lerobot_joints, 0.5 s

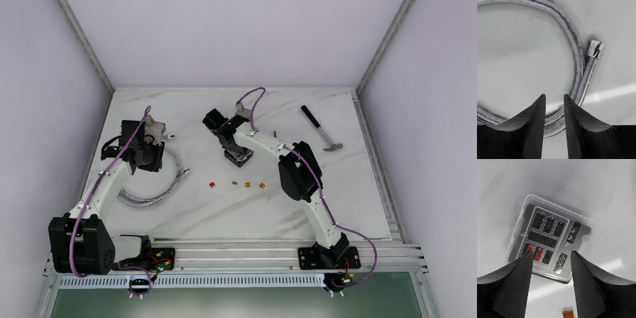R joints 44 131 114 -57 35 60, 400 -10 66, 56 -26 -79, -36 -93 4, 44. L joints -3 72 53 -38 7 10, 294 276 118, 54 -14 -83, -25 -97 0, 22. Camera -169 5 945, 50 -1 -86, -1 -100 1
{"right_j1.pos": 44.4, "right_j2.pos": 131.5, "right_j3.pos": 114.4, "right_j4.pos": -57.2, "right_j5.pos": 35.5, "right_j6.pos": 60.4, "right_grip.pos": 52, "left_j1.pos": -3.2, "left_j2.pos": 72.2, "left_j3.pos": 53.3, "left_j4.pos": -37.6, "left_j5.pos": 6.7, "left_j6.pos": 9.6, "left_grip.pos": 26}

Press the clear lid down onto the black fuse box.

{"right_j1.pos": 44.0, "right_j2.pos": 131.1, "right_j3.pos": 114.2, "right_j4.pos": -55.3, "right_j5.pos": 35.7, "right_j6.pos": 59.8, "right_grip.pos": 53, "left_j1.pos": -3.2, "left_j2.pos": 72.2, "left_j3.pos": 53.3, "left_j4.pos": -37.6, "left_j5.pos": 6.7, "left_j6.pos": 9.6, "left_grip.pos": 26}
